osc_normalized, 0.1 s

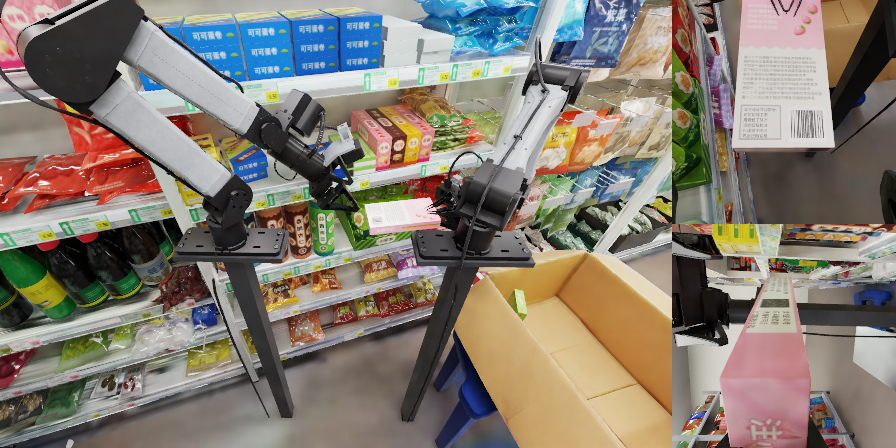R 137 -181 -30, -12 99 -6, 5 -5 -100, 18. L 122 -1 39, 9 -74 -67, -99 -13 0, 98. Camera -426 0 419, 76 4 -65, 4 -100 -2

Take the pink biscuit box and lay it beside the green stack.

[0.000, 0.000, 0.000, -0.002, 0.005, 0.000, 0.76, 0.000, 0.000, 0.000, 0.000, 0.000, 0.000, -1.00]
